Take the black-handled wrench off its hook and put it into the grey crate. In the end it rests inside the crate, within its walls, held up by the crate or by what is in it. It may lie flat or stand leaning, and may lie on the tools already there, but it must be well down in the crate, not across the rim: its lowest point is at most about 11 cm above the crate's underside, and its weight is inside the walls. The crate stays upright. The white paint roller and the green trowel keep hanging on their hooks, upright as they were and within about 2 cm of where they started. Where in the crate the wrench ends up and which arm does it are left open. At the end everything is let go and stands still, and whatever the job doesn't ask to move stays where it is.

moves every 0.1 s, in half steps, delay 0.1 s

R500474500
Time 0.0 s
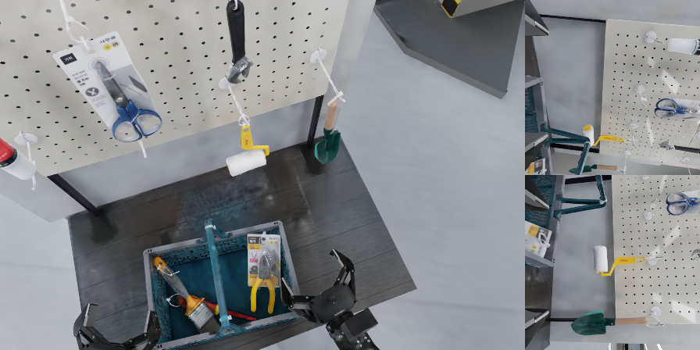C566 R519691295452501588588505548107e581658178 L438686276509495599599490490107e457661145

R500448500
R499410504e554484499
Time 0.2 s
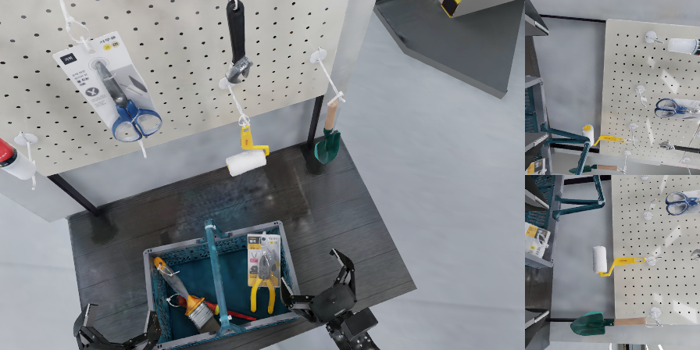C566 R518688295452502588588505548107e583657178 L438686276509495599599490490107e457661145

R497392509e568484510
R485376510503498500495
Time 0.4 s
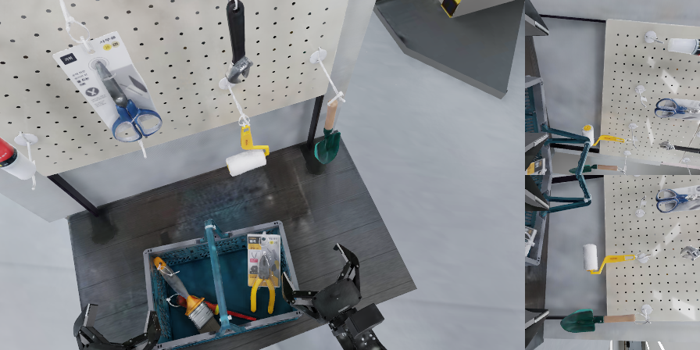C566 R519680296453503588588505547107e587656177 L438686276509495599599490490107e457661145

R482376513503502500495
R481376523503504500491e530502543
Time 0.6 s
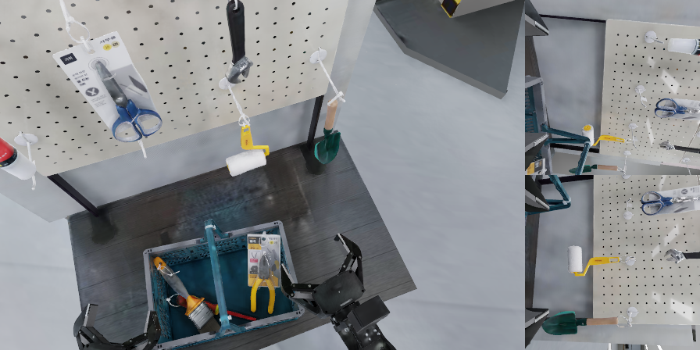C566 R517668298453503588588505547105e592655179 L438686276509495599599490490107e457661145

R479376530503504500494e528508566
R470374537504502499489
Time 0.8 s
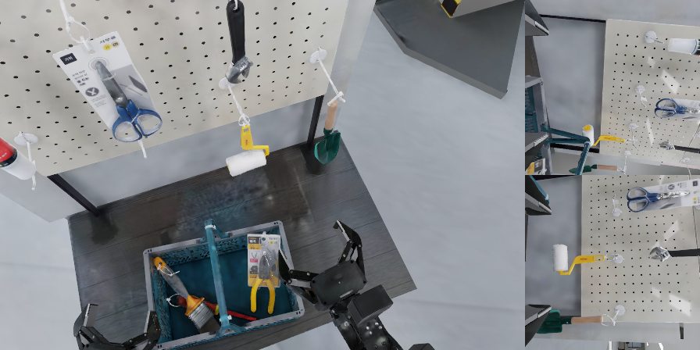C566 R516657300455504589590504544100e593656183 L438686276509495599599490490107e457661145

R468376542503504500492
R467374546503504500488
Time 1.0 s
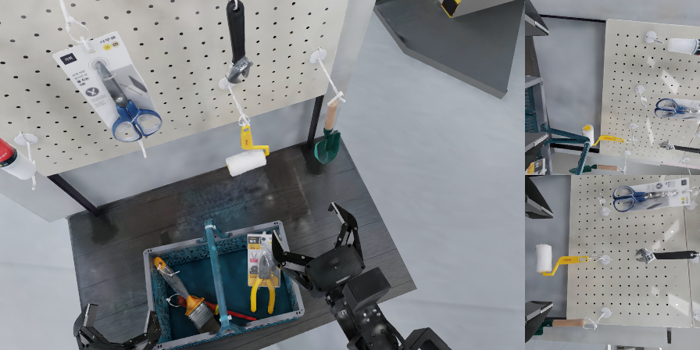C566 R513646304457505590590503543094e593658190 L438686276509495599599490490107e457661145

R467372549504506501492e451520620
R468372550504506501487e443510634
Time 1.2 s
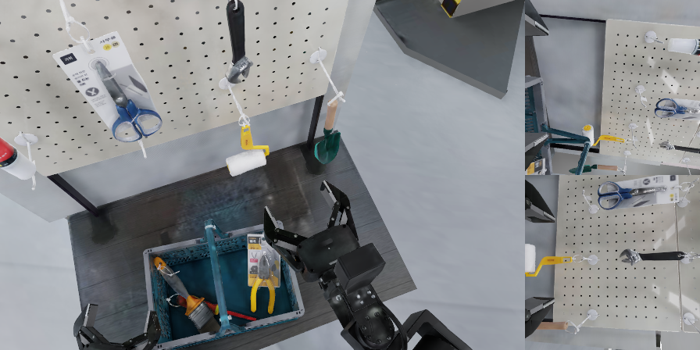C566 R510636309459506591591503541087e587660199 L438686276509495599599490490107e457661145

R466374547506504497491
R467370549506506500487
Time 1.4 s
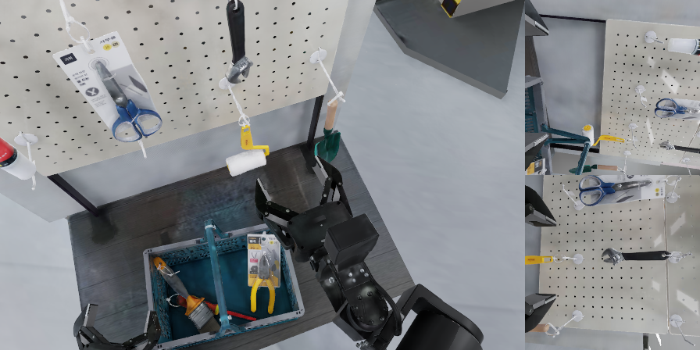C566 R507625313461507592592502539080e581661212 L438686276509495599599490490107e457661145

R467370549504506501492
R468374550504506501488e410452630
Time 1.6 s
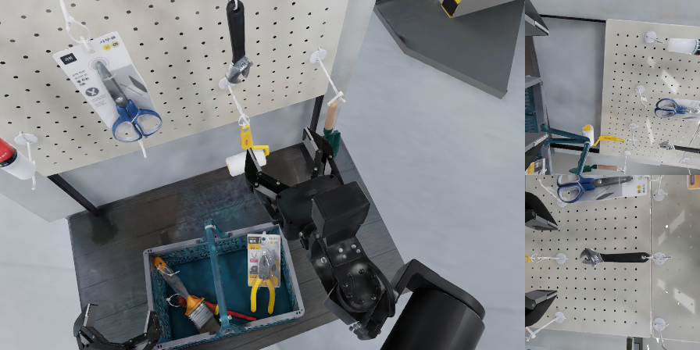C566 R504614318463506593593500537073e571660224 L438686276509495599599490490107e457661145

R470376549504506501492e422436624
R480398541503506500491
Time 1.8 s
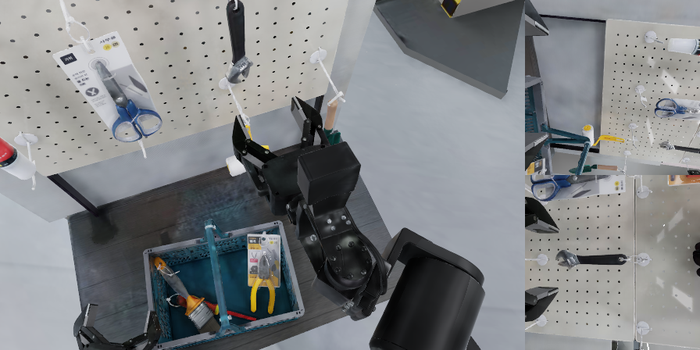C566 R501603323465506593594500535066e562655236 L438686276509495599599490490107e457661145

R481420529503504500495
R488458516e481470537
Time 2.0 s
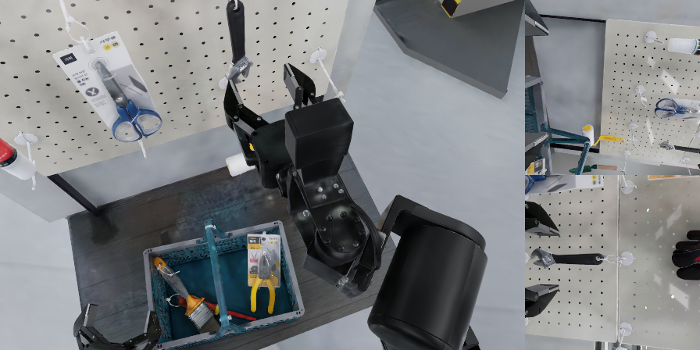C566 R499594326467506594594499533061e556649244 L438686276509495599599490490107e457661145

R494482506e503488517
hold
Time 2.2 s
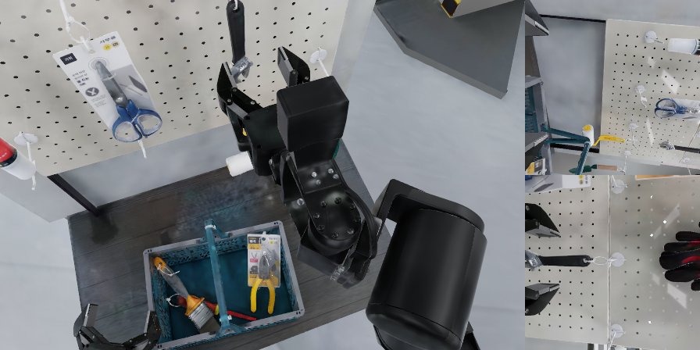C566 R498590328467505594594500533060e554647247 L438686276509495599599490490107e457661145

hold
hold
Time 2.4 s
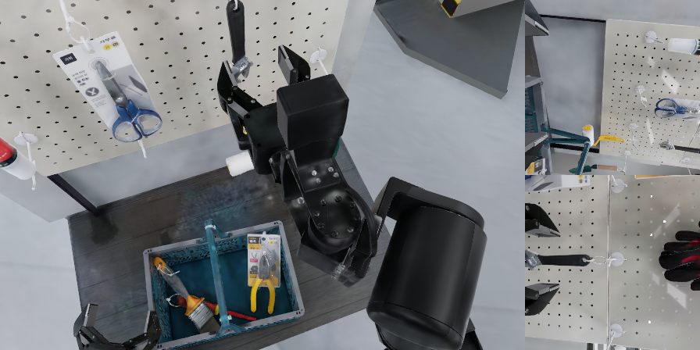C566 R498590328467505594594499533060e554646248 L438686276509495599599490490107e457661145

hold
R495494517493500499495
R488488536484498496495
R484476546483500497490
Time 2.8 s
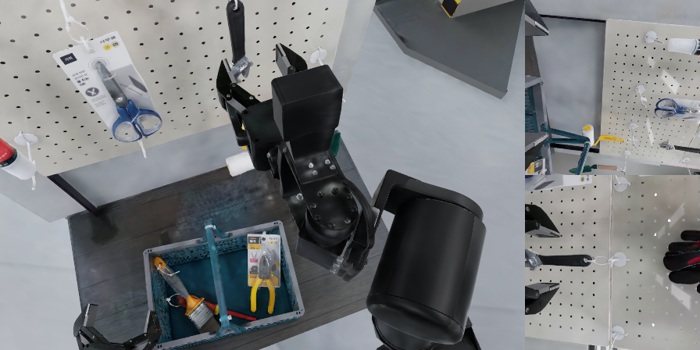C566 R497591330467510594594499533057e551644250 L438686276509495599599490490107e457661145

R487474543486500497492e474444547
R489480537489500497495e488450541
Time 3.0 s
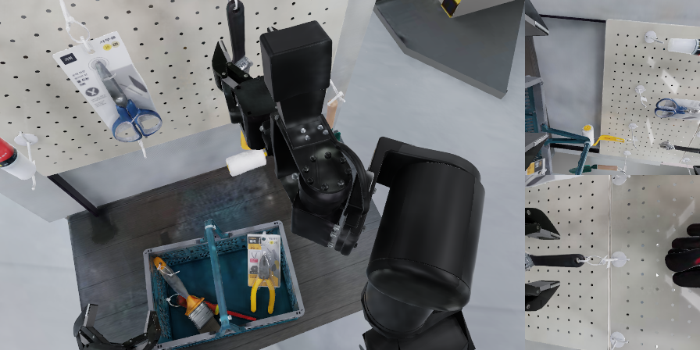C566 R495589334467516593594500534051e547639254 L438686276509495599599490490107e457661145

R496486530491502497500
R493492524494500497494
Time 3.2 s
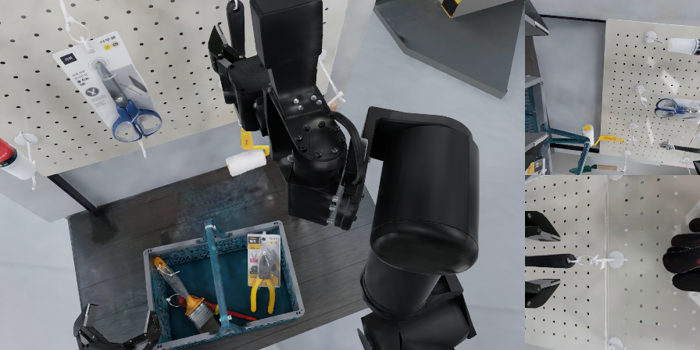C566 R494587338467520592594500533049e546634258 L438686276509495599599490490107e457661145

R490494519496498499494
R493496516496500499500
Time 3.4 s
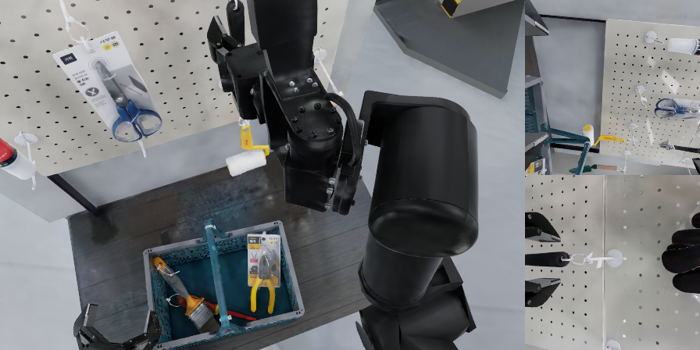C566 R493587340467522592594500534045e545632260 L438686276509495599599490490107e457661145

R496498516e522482521
R495498514496500501500e529482522
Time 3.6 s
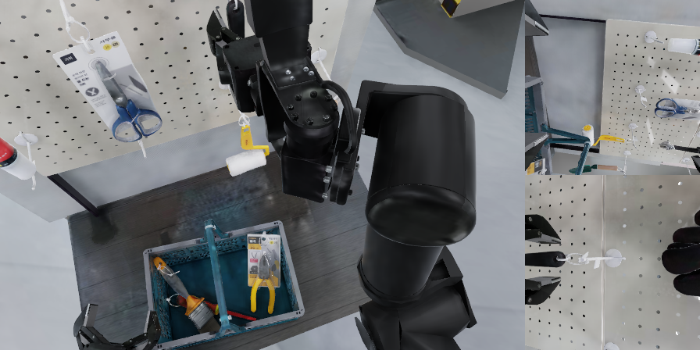C566 R493586341467523592594500534043e545630261 L438686276509495599599490490107e457661145

R499502518494500497500
R495498514
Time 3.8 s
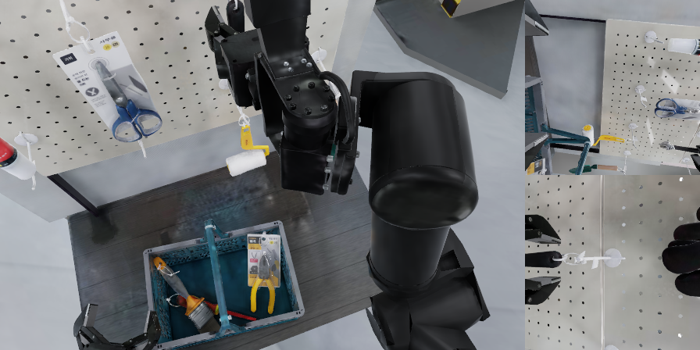C566 R492587343467525591594500534043e548629263 L438686276509495599599490490107e457661145

R496496507499500499460
R500498503500500500460e513494507
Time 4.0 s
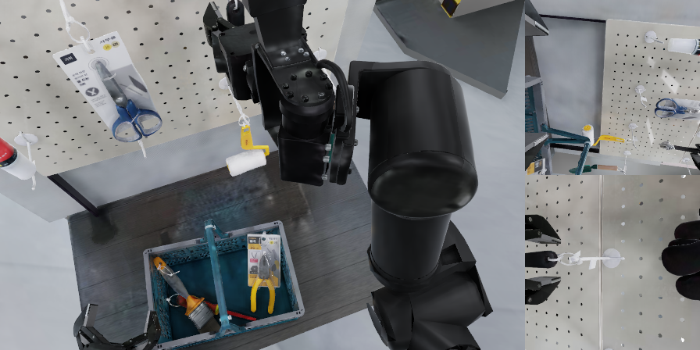C566 R492586344467526591594500534037e548627264 L438686276509495599599490490107e457661145

R500500500500500500470e513498504
R501500501500502500478
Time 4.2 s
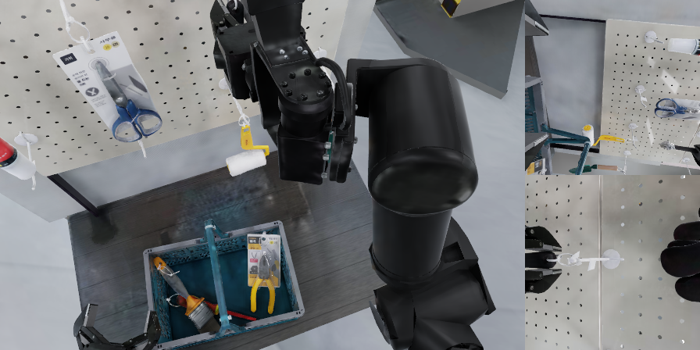C566 R492586344467526591594500534023e549627264 L438686276509495599599490490107e457661145

R500500500500500500478
R500500500500500500478
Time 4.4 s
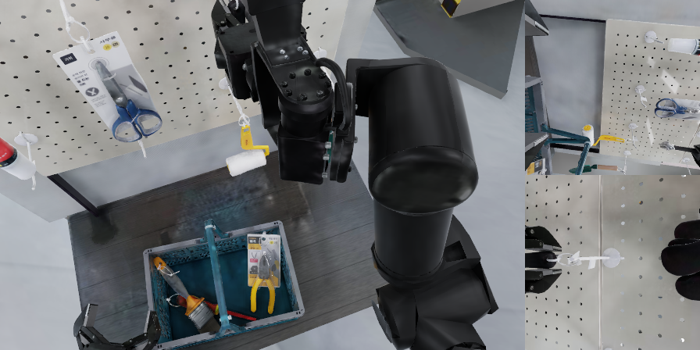C566 R492586344467526591594500534023e549627265 L438686276509495599599490490107e457661145

hold
hold
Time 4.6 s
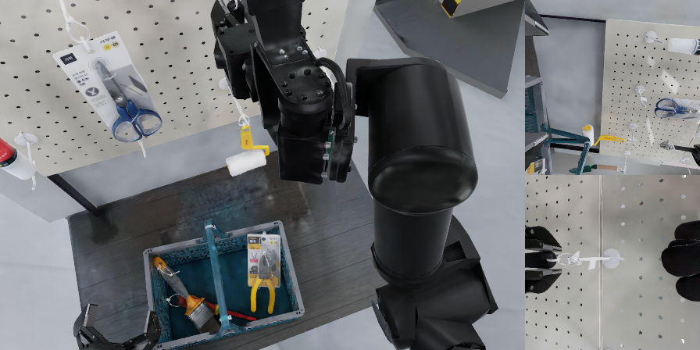C566 R492586344467526591594500534023e549627265 L438686276509495599599490490107e457661145

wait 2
R500488500
R500478500
R504474487
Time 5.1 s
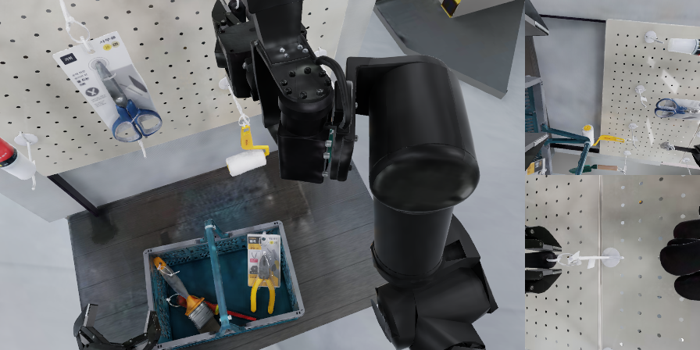C566 R492585344468526591594500533023e549626265 L438686276509495599599490490107e457661145

R507478473e507492507
R511486460e514502503
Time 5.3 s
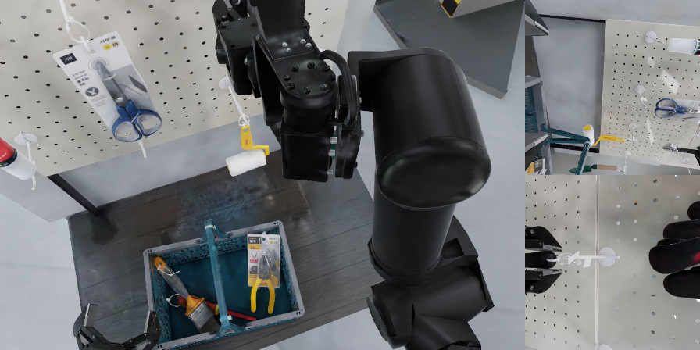C566 R493583342468526591594500534023e548625265 L438686276509495599599490490107e457661145

R518494459
R515514447506496503490
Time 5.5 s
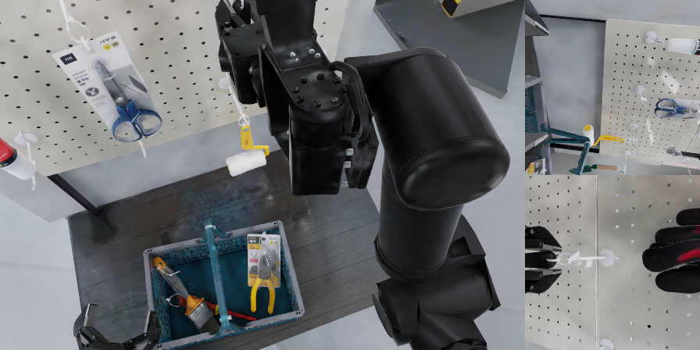C566 R494582338468526591594500533023e549625265 L438686276509495599599490490107e457661145

R513528440509494506490e549556475
R512534453507494504490e566546483
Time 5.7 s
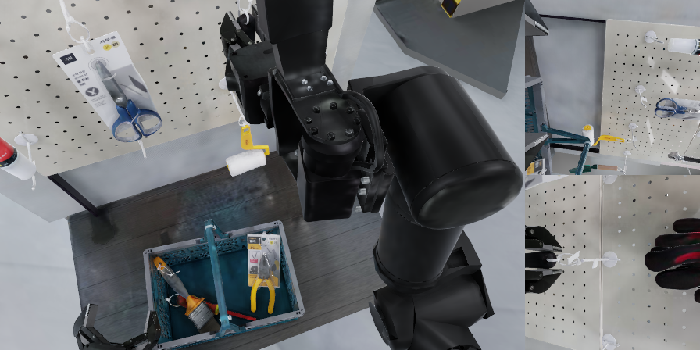C566 R496583333466523591594501535023e550629263 L438686276509495599599490490107e457661145

R508548466503492500490
R504560467497490500490
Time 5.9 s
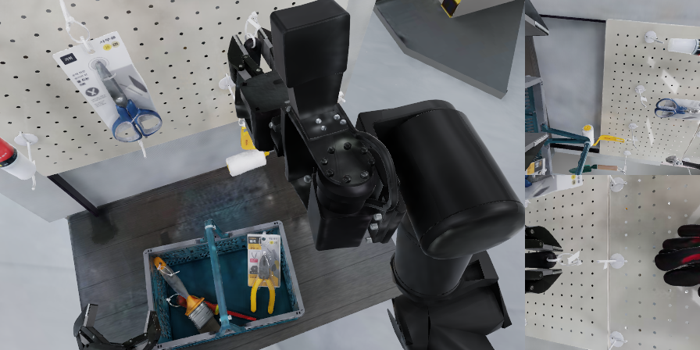C566 R497587329464521591593501537023e557634261 L438686276509495599599490490107e457661145

R504568467497490500490e574540472
R505568466497490500490e593534470
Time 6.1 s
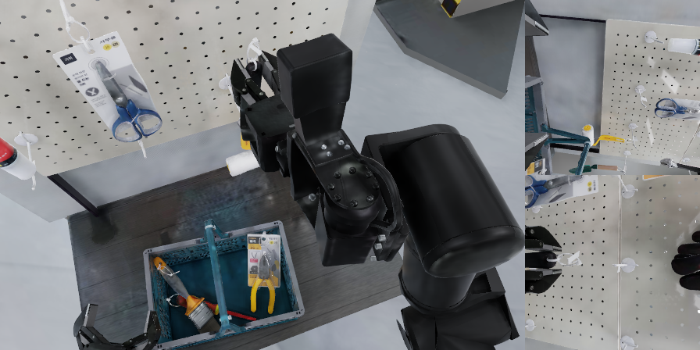C566 R497592326460521589591502540023e562638258 L438686276509495599599490490107e457661145

R505574463497488497490
R499570463497488500490
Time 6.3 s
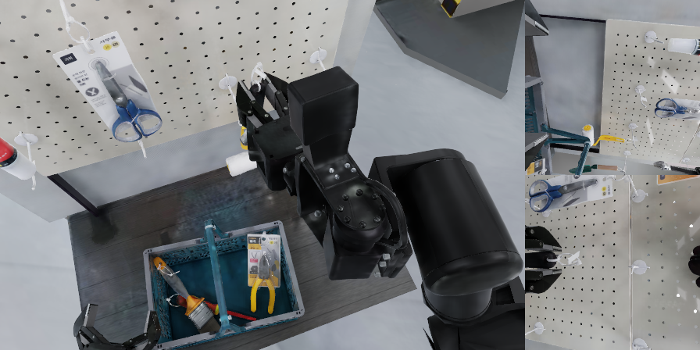C566 R497599322457522588590503544023e571641255 L438686276509495599599490490107e457661145

R502568466496488501490
R504570465496488501490
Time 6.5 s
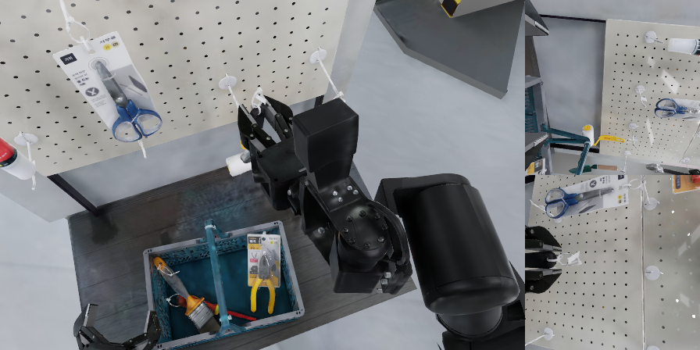C566 R497605319453522585588503548023e576645251 L438686276509495599599490490107e457661145

R506570467497490500490
R505572466494490500490
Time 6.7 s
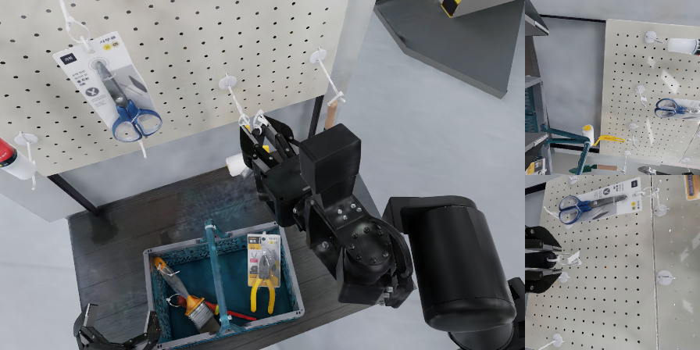C566 R498612316449523583586504551023e581648245 L438686276509495599599490490107e457661145

R502574466494488500490
R501570467494488500490
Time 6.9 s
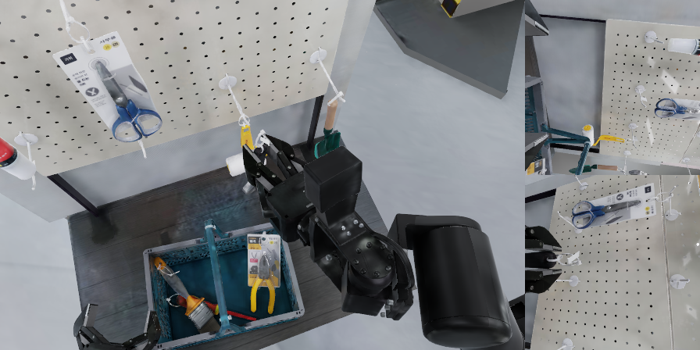C566 R498618313446524581584506554023e587650240 L438686276509495599599490490107e457661145

R502572466493488499490
R502572466493488502490
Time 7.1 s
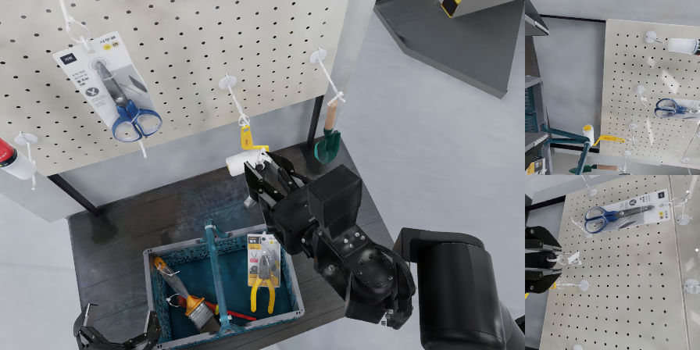C566 R498625310443525578581507558023e592651235 L438686276509495599599490490107e457661145

R502572469493490502490
R501576467492490500490
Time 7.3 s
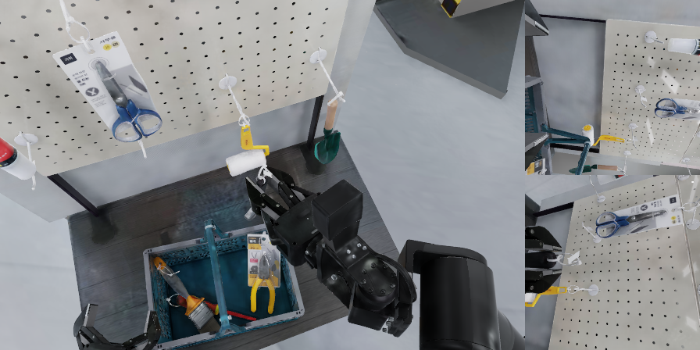C566 R498632307439526575579509561023e597651230 L438686276509495599599490490107e457661145

R499574469492488500490
R501576470490488499490
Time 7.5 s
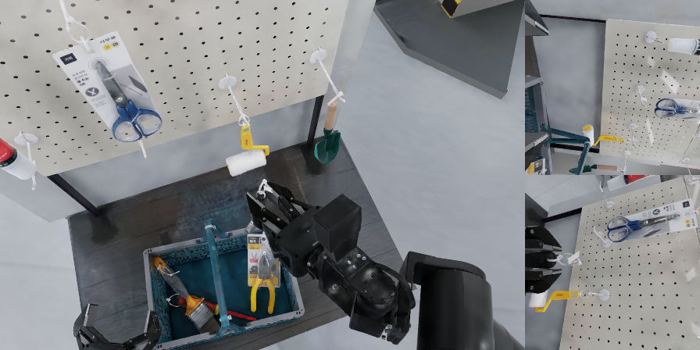C566 R498638304436527572576511564023e600651225 L438686276509495599599490490107e457661145

R502576472490490499490
R501574473492490500490
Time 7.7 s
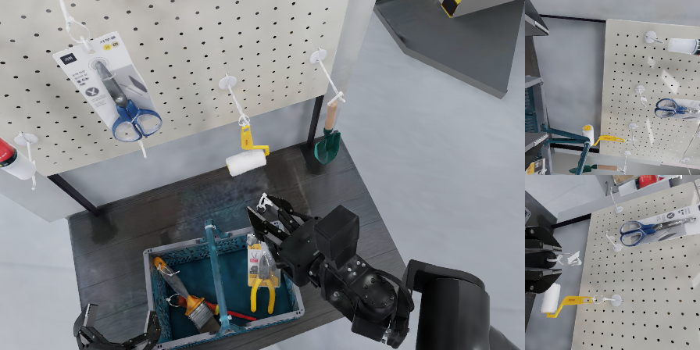C566 R498645301433529569574512566023e604651221 L438686276509495599599490490107e457661145

R501570473492490500490
R501548482493494499490
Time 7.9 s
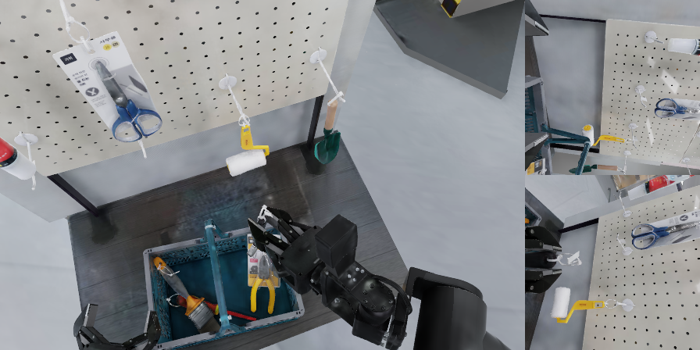C566 R498652299431530566571514569023e606650218 L438686276509495599599490490107e457661145

R501536487494496500490
R500532489496494501490
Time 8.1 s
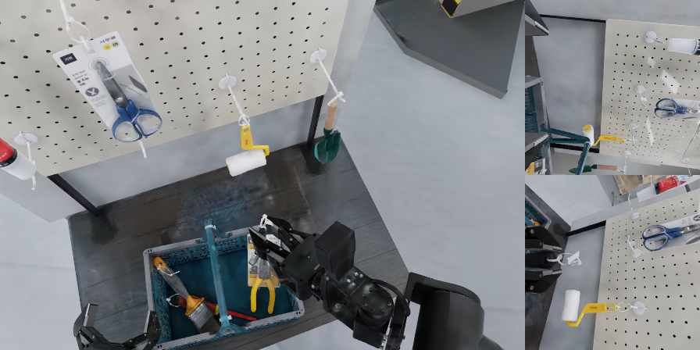C566 R498656297430532564570516570023e607650216 L438686276509495599599490490107e457661145

R501536487496494499490
R500528489
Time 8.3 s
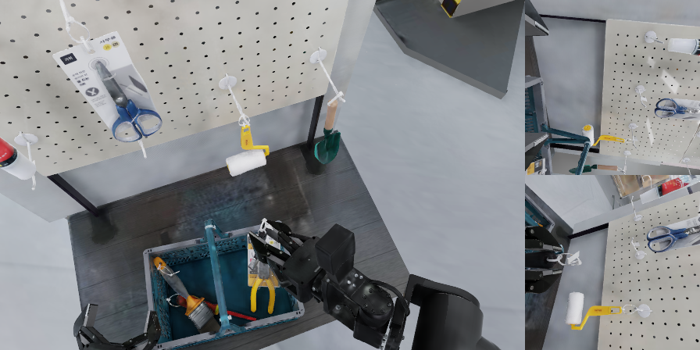C566 R498659296428533562569517571023e608649216 L438686276509495599599490490107e457661145

R498522490497498500490
R498520490
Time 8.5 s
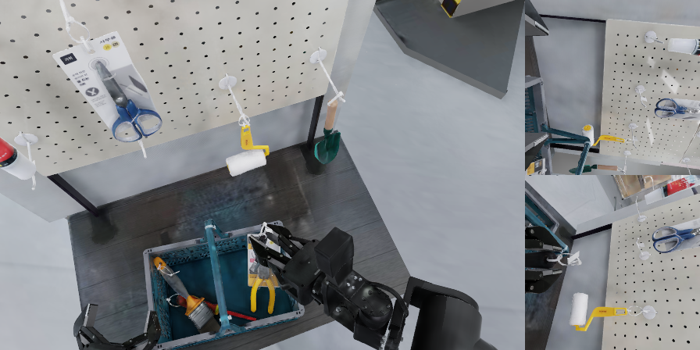C566 R498662295428533561568517571023e609649215 L438686276509495599599490490107e457661145

R501516493499496501490
R498514493
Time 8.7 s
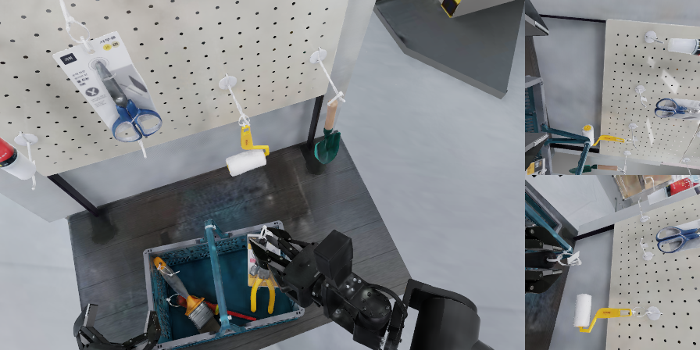C566 R498663295427533560567518572023e609649214 L438686276509495599599490490107e457661145

R501516496497498500490
R498514493
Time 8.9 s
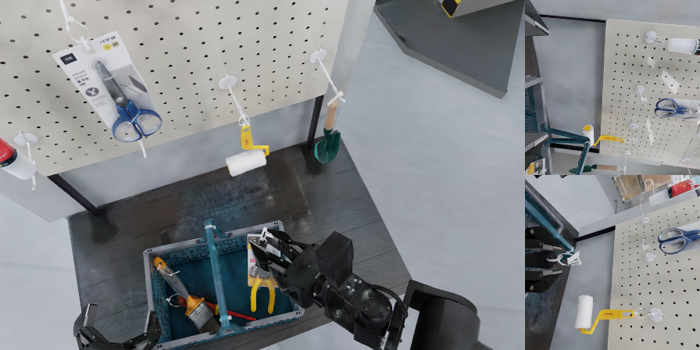C566 R498665294427534559567518572023e609649214 L438686276509495599599490490107e457661145

R499508496
R500504497
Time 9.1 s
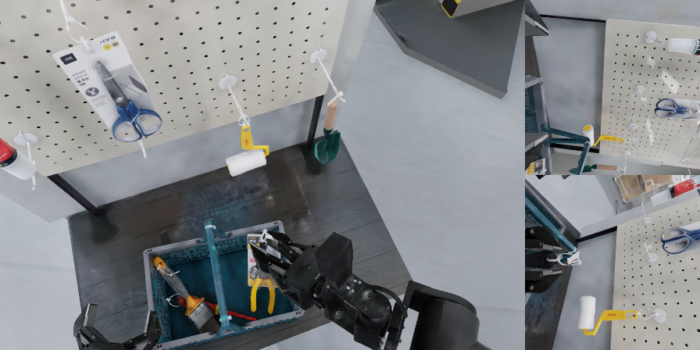C566 R498666294427534559567519572023e610649213 L438686276509495599599490490107e457661145

hold
hold
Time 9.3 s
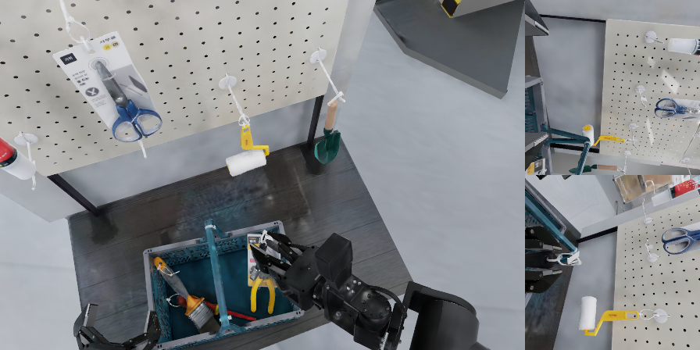C566 R498666294426534559566519572023e609649213 L438686276509495599599490490107e457661145

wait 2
R489528497496500501490
R477556495490500502490
R477554492490498502490
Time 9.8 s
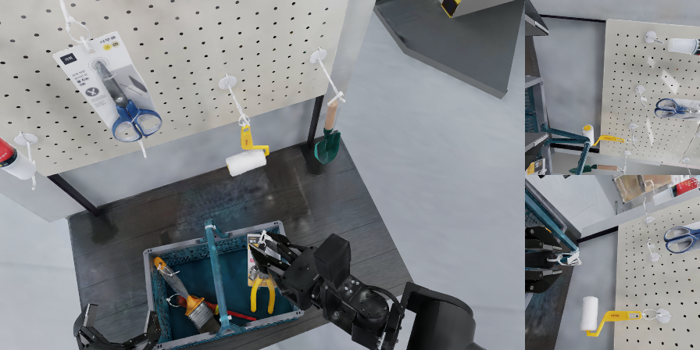C566 R497670294426535558566521572023e608650213 L438686276509495599599490490107e457661145

R476548496492500503490
R473558496490500502490
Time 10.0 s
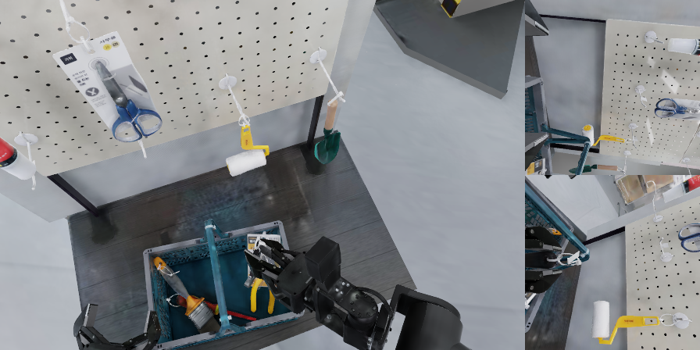C566 R495675293426536557566523571023e606651212 L438686276509495599599490490107e457661145

R472558492490500502490
R474556495490500502490
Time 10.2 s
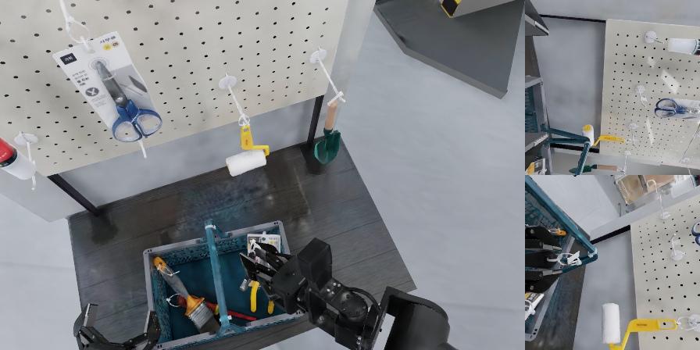C566 R493681293426538556566526570023e603653212 L438686276509495599599490490107e457661145

R472562495489500503490
R474558495490500502490
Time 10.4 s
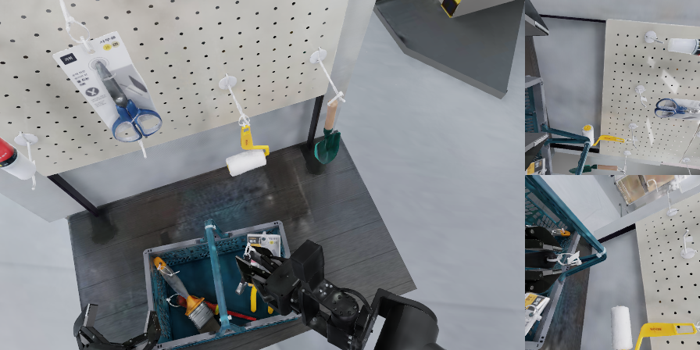C566 R491687292426539554566529569023e600655212 L438686276509495599599490490107e457661145

R469556498493500496490
R466554503493500493490
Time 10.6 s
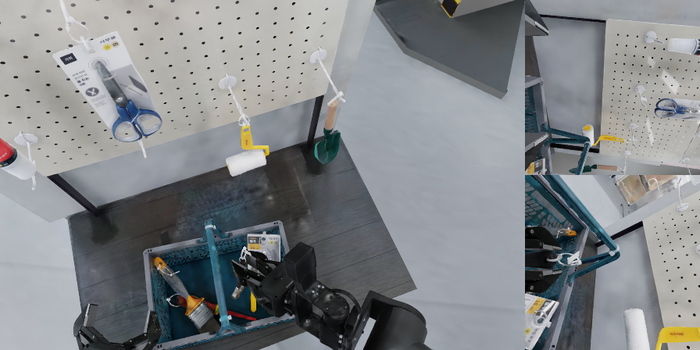C566 R488693292426541553566531568023e597656212 L438686276509495599599490490107e457661145

R470544502493500493490
R476534508496500487490
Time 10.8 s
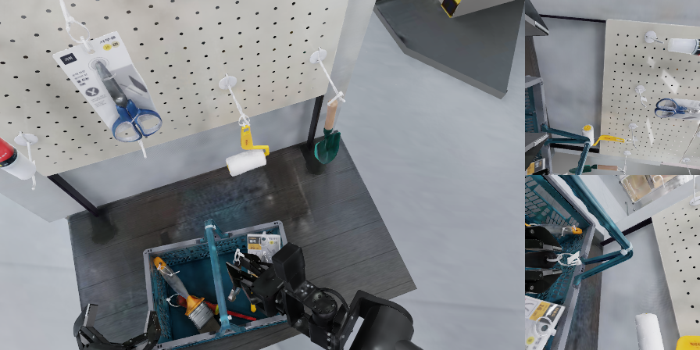C566 R485699292427545552567531567023e593658213 L438686276509495599599490490107e457661145

R476528510498500484490
R475520512500500486490
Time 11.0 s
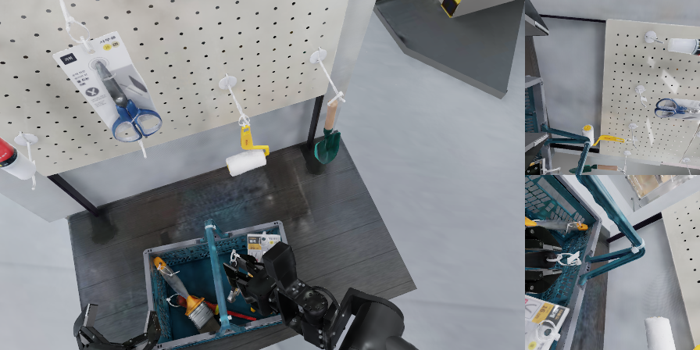C566 R484703293430549551569528567023e590658215 L438686276509495599599490490107e457661145

R479516507498500490490
R485510505500500494490
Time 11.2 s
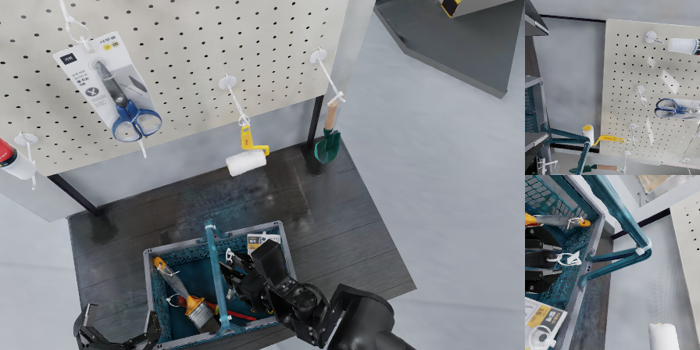C566 R482705294432553551570525567023e587659217 L438686276509495599599490490107e457661145

R489508503500500494490
R489510503498498493490
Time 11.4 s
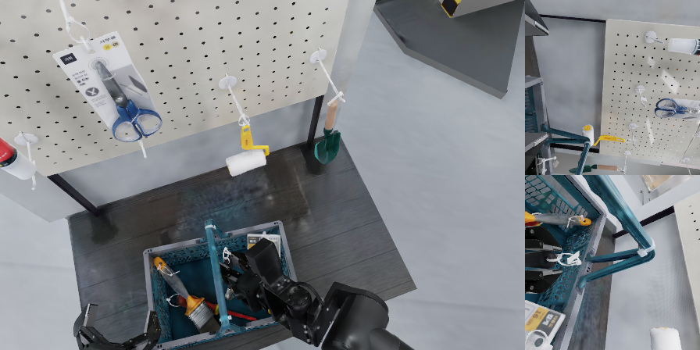C566 R481706294434554551571524566023e586659218 L438686276509495599599490490107e457661145

R487508504498498493490
R489508506500500494490
